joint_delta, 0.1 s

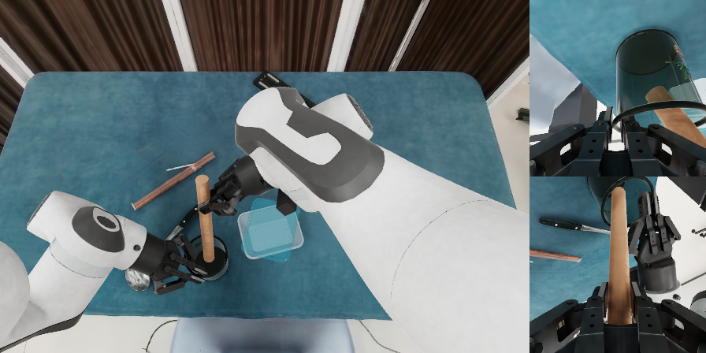R joints 21 6 0 -130 65 123 41, 448 82 235, -16 75 -64, -91 15 40, 23. L joints 10 6 -9 -152 -54 126 -68, 332 124 94, -22 -67 -71, 94 -35 4, 9. Camera 212 -21 868, 41 -1 -91, -2 -100 0

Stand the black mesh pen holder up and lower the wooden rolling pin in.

R508513509478526538466477 L500509501504498500498492
